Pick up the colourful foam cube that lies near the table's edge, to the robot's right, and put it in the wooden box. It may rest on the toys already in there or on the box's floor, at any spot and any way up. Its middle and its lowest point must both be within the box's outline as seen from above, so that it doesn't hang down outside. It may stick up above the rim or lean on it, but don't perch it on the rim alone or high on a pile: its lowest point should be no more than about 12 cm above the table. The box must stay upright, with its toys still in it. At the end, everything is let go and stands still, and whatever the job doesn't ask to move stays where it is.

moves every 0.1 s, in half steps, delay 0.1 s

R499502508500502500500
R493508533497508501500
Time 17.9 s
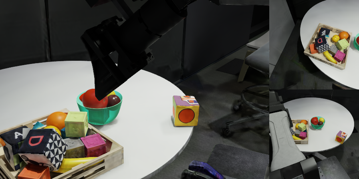C525 R485565394434568532544500590074

R488518570495516502500
R486534618491528501500
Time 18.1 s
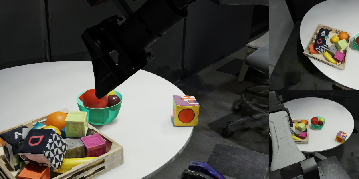C525 R485565396434567534546501589074

R490558657487534502500
R505574686483538505500
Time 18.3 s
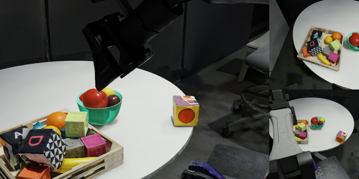C525 R484566407437567539554502584074

R527584708484542509500
R555590725487544514500
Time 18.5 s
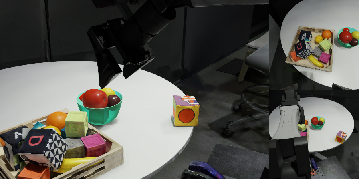C525 R487573423443569544565505576074

R584598728488546517500
R613606717489544519500
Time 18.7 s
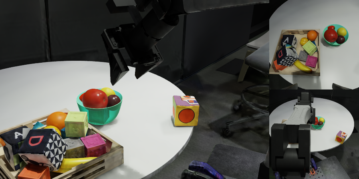C525 R493580441449570550575509565074

R638610700491544520500
R651610673495540521500
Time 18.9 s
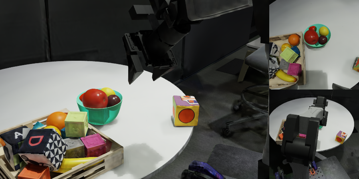C525 R505589460455570555584513552074

R650604641497536520500
R636594609498528518500
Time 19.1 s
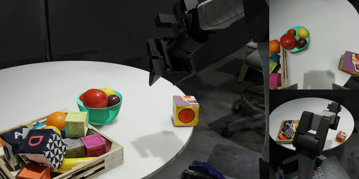C525 R520598474460569560590517540074

R605576577499520516500
R562554547499510515500
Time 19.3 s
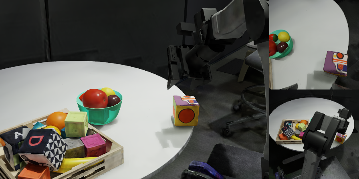C525 R533605482464569563593520531074

R522532522499502510500
R497522509499498508500
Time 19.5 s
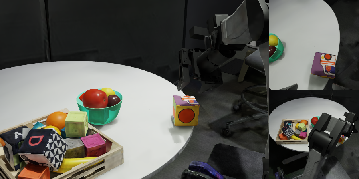C525 R540608486466567566594522527074

R488520504497496508500
R490526499494498506500
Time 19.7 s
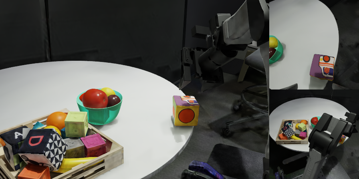C525 R540607487465566567594522527074

R491528495492498506500
R491530495492498504500
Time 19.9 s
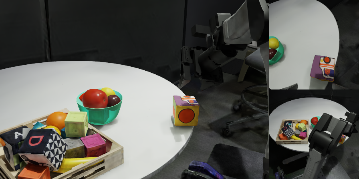C525 R540607487464565567593523528074

R494530494492500504500
R496522494493500502500
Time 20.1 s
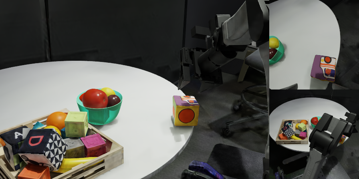C525 R539609487463566566593524528074

R498510495
R499504497
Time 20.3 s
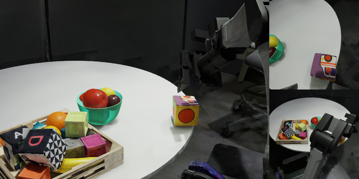C525 R539610487463566565593525527074

hold
hold
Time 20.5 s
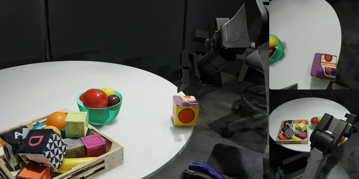C525 R539611487463566565593525527074

R499500527503500499500
R499500559506500500500
R499500552506500500500
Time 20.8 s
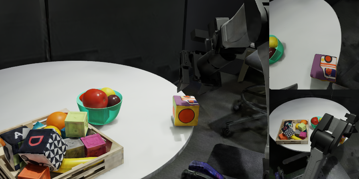C525 R539610489463566566593525528074

R498508554504498499500
R497512558504498499500
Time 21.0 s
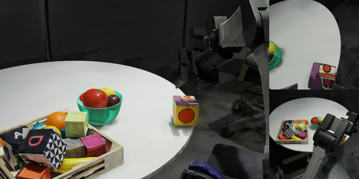C525 R538610495463564567593525528074

R497510552
R498520544501498498500
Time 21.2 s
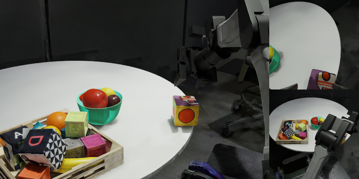C525 R538611501462562569593524529074

R498526544498498499500
R498534544
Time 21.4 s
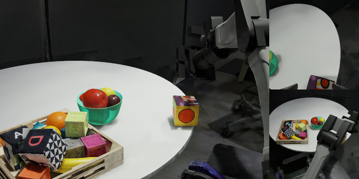C525 R538611505462560570592524530074

R499546534
R501556509492498497500
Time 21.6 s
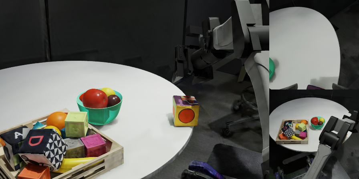C525 R537613511462559571592523531074

R501558498492498497500
R501554492494498498500
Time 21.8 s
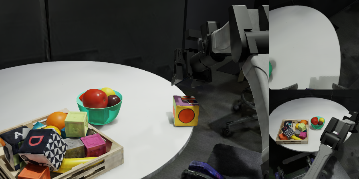C525 R537617512462560571592524530074

R502546494
R501538496
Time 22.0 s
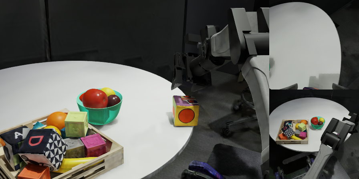C525 R537620512462561570592524530074

R500538494
R501540490
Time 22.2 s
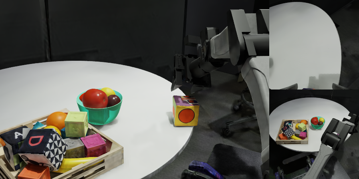C525 R537621512461560570592524530074

R500544487
R499542485
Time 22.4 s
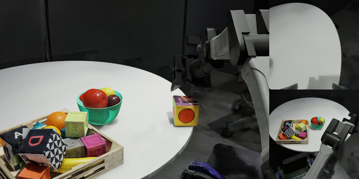C525 R537621513461559571592524531074

R499544485494496500500
R499544485494496500500
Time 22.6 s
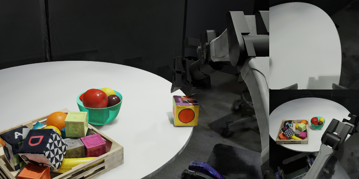C525 R537622513461559571592524531074

R497544484
R501536485
